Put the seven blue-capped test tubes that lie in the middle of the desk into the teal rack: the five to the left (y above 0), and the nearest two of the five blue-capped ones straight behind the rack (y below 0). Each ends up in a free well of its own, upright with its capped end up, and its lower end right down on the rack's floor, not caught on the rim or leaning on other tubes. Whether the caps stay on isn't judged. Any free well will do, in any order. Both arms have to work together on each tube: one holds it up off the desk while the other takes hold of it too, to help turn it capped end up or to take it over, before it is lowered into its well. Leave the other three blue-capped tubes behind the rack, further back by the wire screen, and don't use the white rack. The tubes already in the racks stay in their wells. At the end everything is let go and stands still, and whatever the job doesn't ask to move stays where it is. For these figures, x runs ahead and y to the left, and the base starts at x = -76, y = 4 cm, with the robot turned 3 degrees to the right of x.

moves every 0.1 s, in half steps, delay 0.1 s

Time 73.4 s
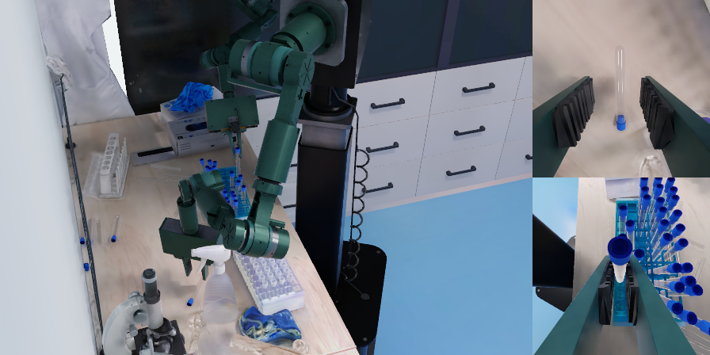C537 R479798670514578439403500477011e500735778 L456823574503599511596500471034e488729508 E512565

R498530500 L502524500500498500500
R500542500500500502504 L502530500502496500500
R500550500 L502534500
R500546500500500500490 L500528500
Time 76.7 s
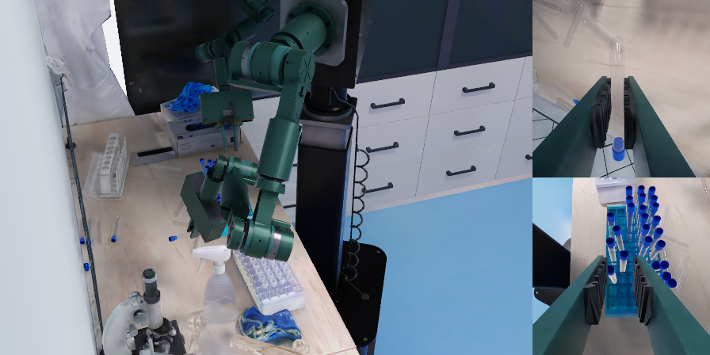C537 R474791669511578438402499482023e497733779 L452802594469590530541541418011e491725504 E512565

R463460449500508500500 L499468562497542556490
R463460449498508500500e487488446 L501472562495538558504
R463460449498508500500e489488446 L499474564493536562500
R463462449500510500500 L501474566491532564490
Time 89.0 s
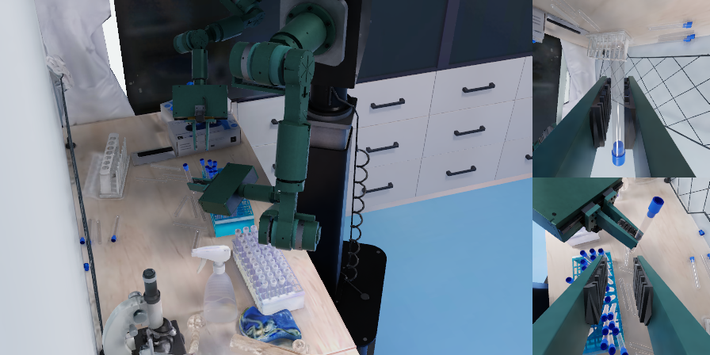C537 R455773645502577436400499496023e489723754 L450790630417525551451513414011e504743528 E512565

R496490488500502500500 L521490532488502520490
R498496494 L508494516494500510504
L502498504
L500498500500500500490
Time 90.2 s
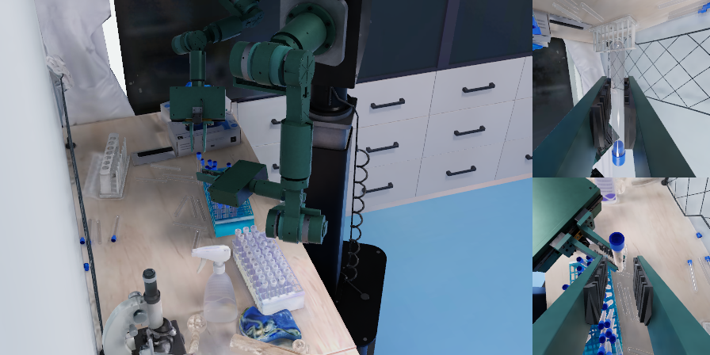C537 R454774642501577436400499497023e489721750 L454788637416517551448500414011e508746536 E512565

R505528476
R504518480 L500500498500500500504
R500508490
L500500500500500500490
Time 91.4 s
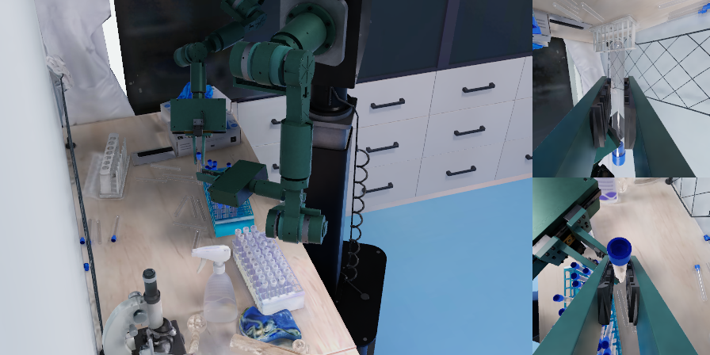C537 R454779637502576435400499496012e491721745 L454788637416517551448500414011e508746536 E512565

hold
L500500500500500500504
hold
L500500500500500500490
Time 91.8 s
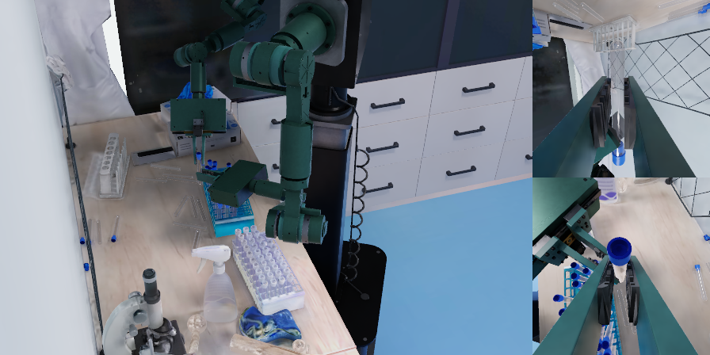C537 R454779637502576435400499496012e491721745 L454788637416517551448500414011e508746536 E512565

L500500500500500500537
L502498500500500500538
L508498494500500500530
L514496490500500500518
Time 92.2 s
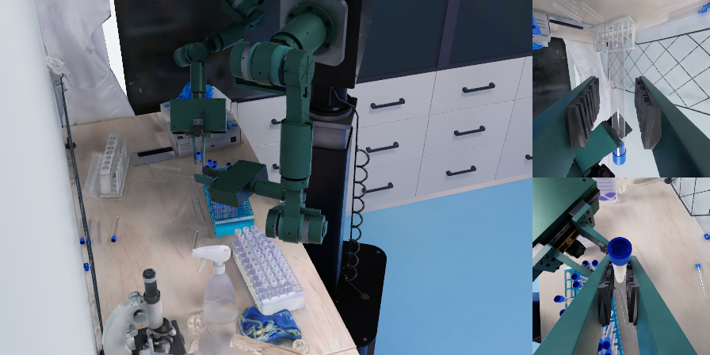C537 R454779637502576435400500497011e491721745 L454788636416517551448500414035e508746536 E512565

R504500508 L528492485500500500507
R508500516 L536490479
R519502542500496500490e495514550 L543486473
R531502565500492500490e496522574 L549480471
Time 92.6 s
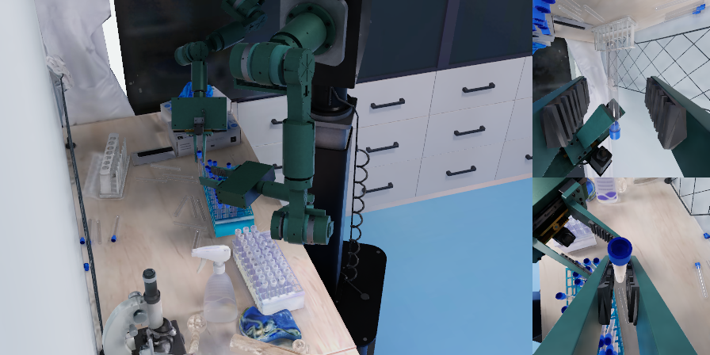C537 R456779640502576435400499497011e491723749 L460786633415516551448500414047e511744533 E512565

R542504591502490500490 L551476471
R550504607504488500490 L549474471
R550504613504486500490 L545472471
R550504611502486500490 L543470473
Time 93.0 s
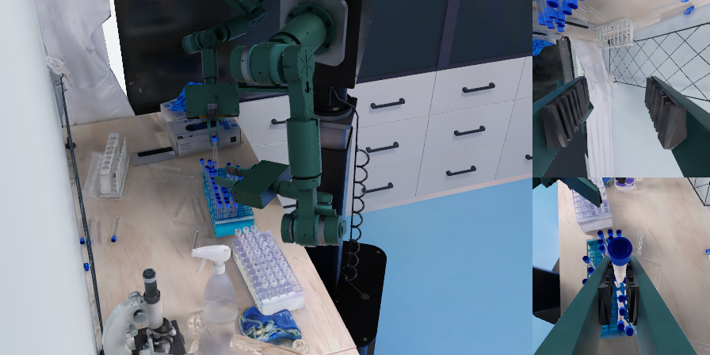C537 R465778659507577436401500488011e492728769 L471780626415516551448500414047e517741527 E512565

R548522605502488500490e534522595 L538472477
R546538599502488500490e542522585 L534474481
R529564555502492500490 L526480485
R508590520502496500490 L520484488
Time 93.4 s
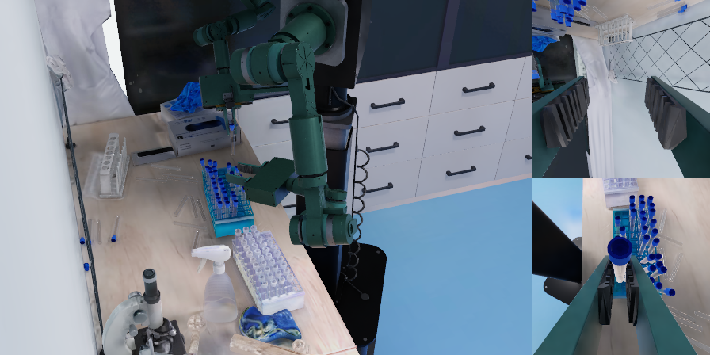C537 R475785680513578438402500479011e498732787 L479775622416517551448500414047e521737522 E512565

R504568504 L514488492
R502540500 L510492496
R500516498 L504496498
hold
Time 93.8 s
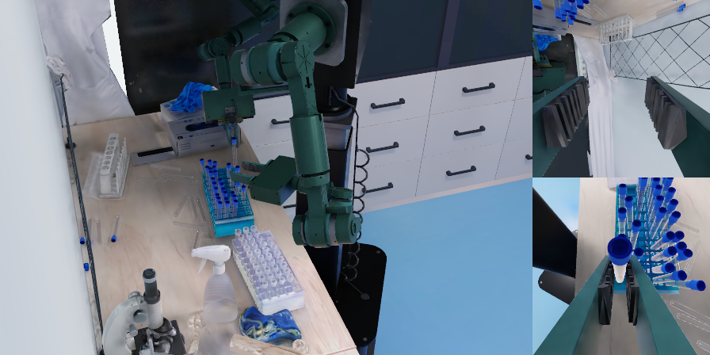C537 R476797681514578439403500477011e502735787 L481772620416517551448500414047e523736521 E512565

hold
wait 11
R502500500500500500504
hold
R500500500500500500490
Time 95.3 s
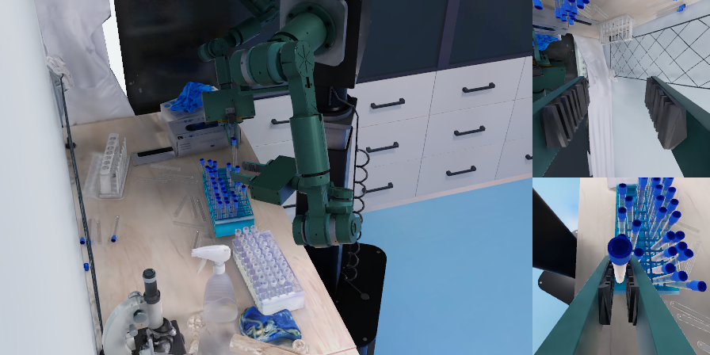C537 R476797681514578439403500477011e502735787 L481772620416517551448500414047e523736521 E512565

hold
R500500500500500500504
hold
R500500500500500500490
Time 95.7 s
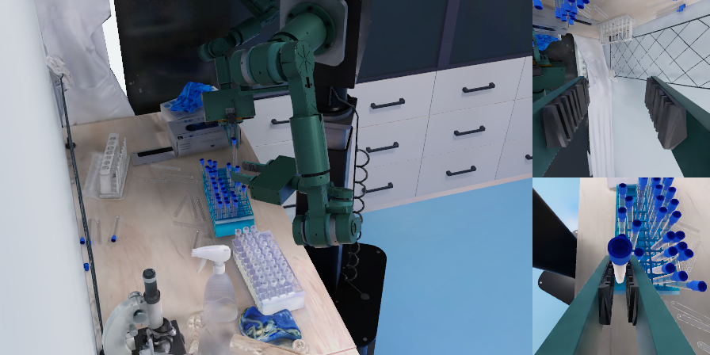C537 R476797681514578439403500477011e502735787 L481772620416517551448500414047e523736521 E512565

hold
R500504500
R500510500498500502490
R500522500
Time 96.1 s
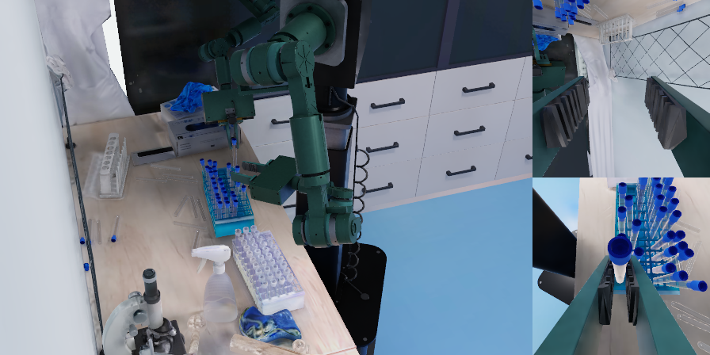C537 R476798681514578439403499477011e503736786 L481772620416517551448500414047e523736521 E512565

R500532502
R500542500
R502550498
R502544498
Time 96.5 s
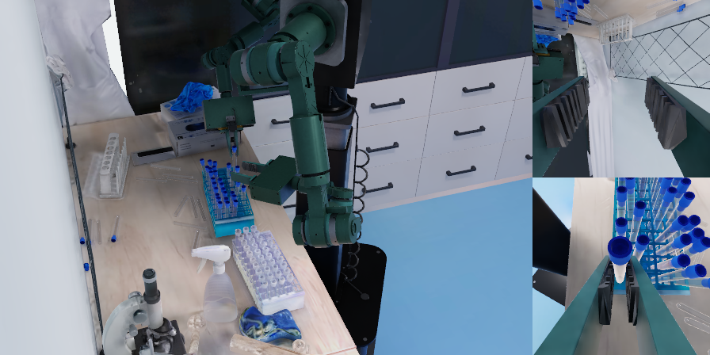C537 R476806681513578438403498477011e505737785 L481772620416517551448500414047e523736521 E512565

R500536498
R500524500
R500514500
R500506500
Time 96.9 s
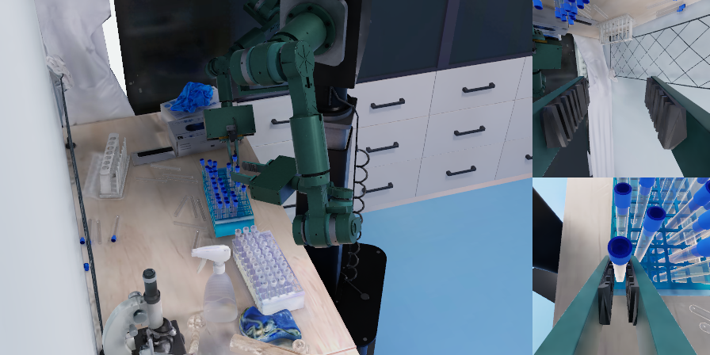C537 R476813681513578439403499477011e507739783 L481772620416517551448500414047e523736521 E512565

hold
hold
hold
R500500500500500500514
R500500500500500500512
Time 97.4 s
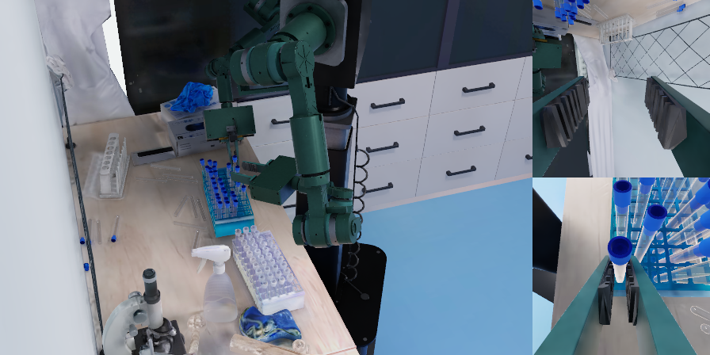C537 R476813681513578438403499477013e507739782 L481772620416517551448500414047e523736521 E512565

R500500498500500500507
hold
hold
hold
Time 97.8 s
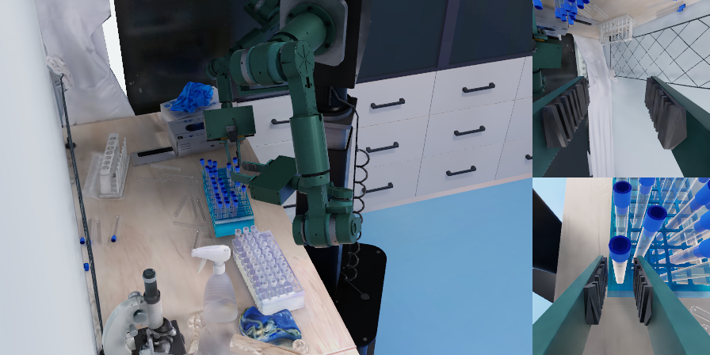C537 R476813681513578438403499477023e507739783 L481772620416517551448500414047e523736521 E512565

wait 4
R496488516500500500507
R493476530500500500507
R494434522
R496394508
R497408466498498500500
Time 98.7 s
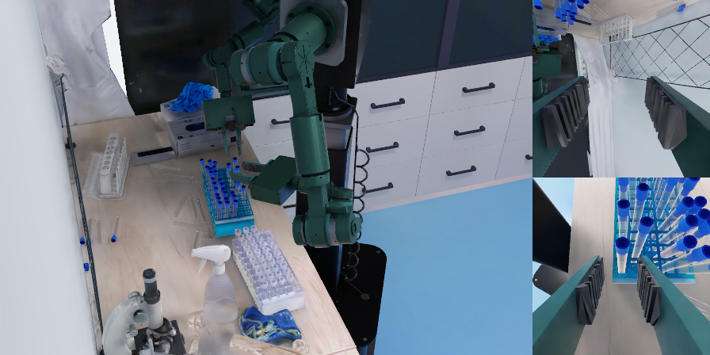C537 R475803685514577438403499478029e505737787 L481772620416517551448500414047e523736521 E512565

R500432430
R503454438
R503476460
R502490480e504504480
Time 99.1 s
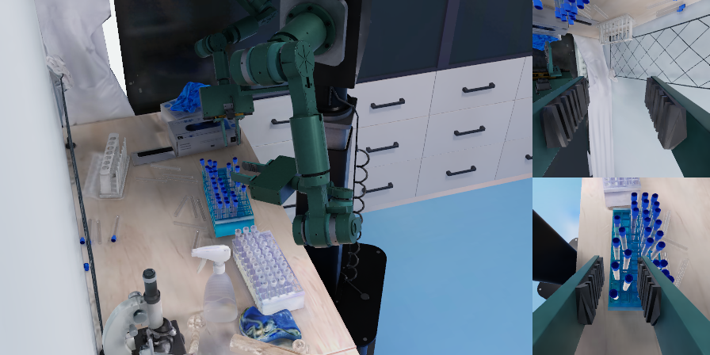C537 R475789673514576437403499477029e499734782 L481772620416517551448500414047e523736521 E512565

R502498494e508506492
hold
hold
hold
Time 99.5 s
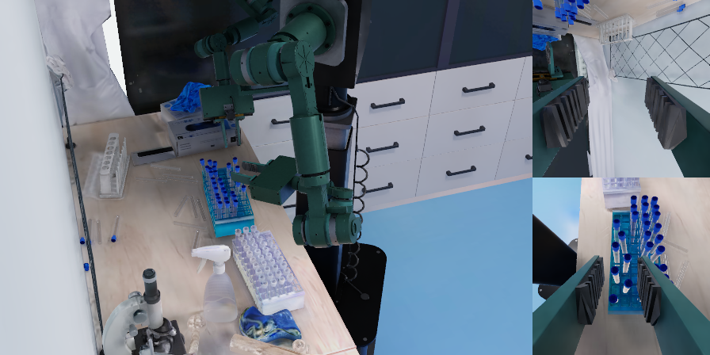C537 R476789672514577437403499477029e500735780 L481772620416517551448500414047e523736521 E512565

hold
hold
hold
hold
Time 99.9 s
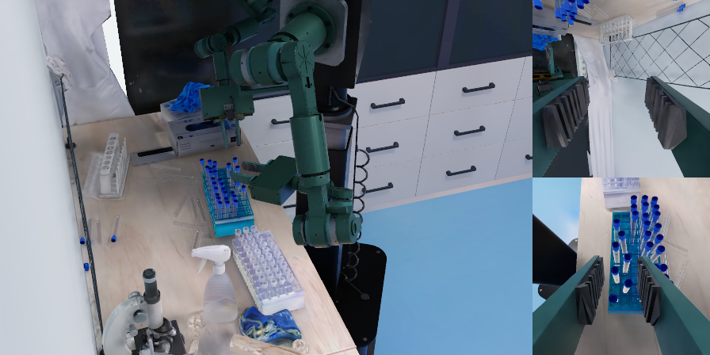C537 R476789672514577437403499477029e500735780 L481772620416517551448500414047e523736521 E512565

hold
hold
hold
hold
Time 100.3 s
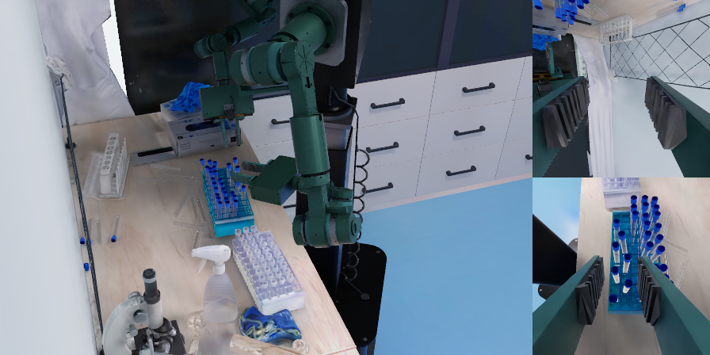C537 R476789672514577437403499477029e500735780 L481772620416517551448500414047e523736521 E512565

hold
hold
hold
hold
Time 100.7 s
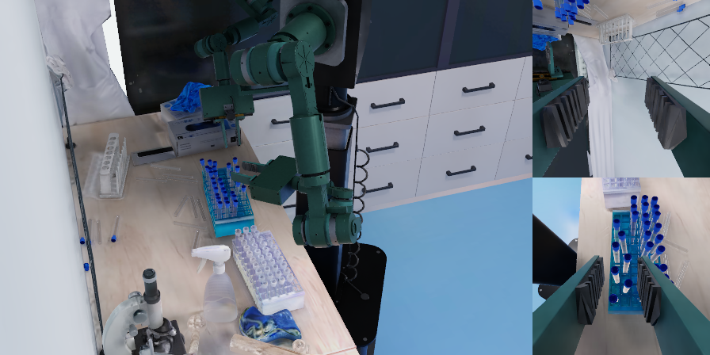C537 R476789672514577437403499477029e500735780 L481772620416517551448500414047e523736521 E512565

done
